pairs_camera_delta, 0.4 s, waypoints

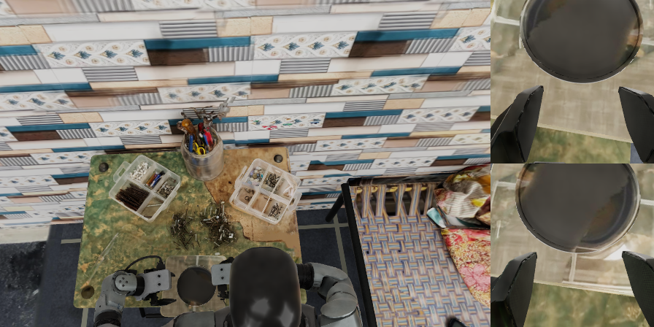R -70 324 1038, -67 40 63, -11 -89 44, 64. L -199 340 1033, 65 28 70, 12 88 -46, 60. Camera 1095, 1 -45 -89

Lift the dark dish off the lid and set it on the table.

R: position x=+1 y=+4 z=+7 rotation rx=-0.3 ry=+0.2 rz=+0.1 grip=-1 | L: position x=+2 y=+4 z=+4 rotation rx=+0.1 ry=+0.3 rz=+0.1 grip=+1
